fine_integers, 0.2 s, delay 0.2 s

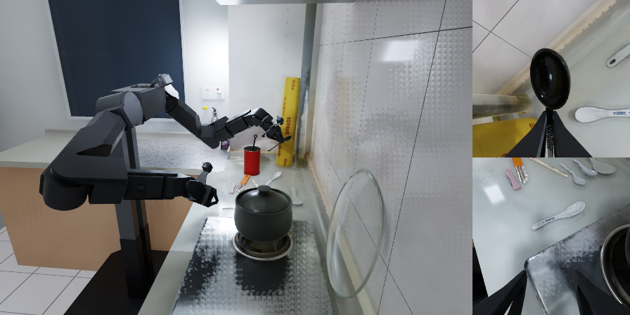R 318 -228 117, 37 67 -65, 88 -48 0, 49. L 583 268 196, 70 -4 -71, -48 -77 -43, 6. Camera 516 -1138 614, -11 93 -34, 99 11 0
31797,-22832,11660,-21676,-12878,-10056,4933,58323,26797,19622,-25447,9499,-10691,614

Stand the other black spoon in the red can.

31796,-22851,11652,-21695,-12892,-10047,5006,52909,27760,26860,-25376,7154,-14828,0
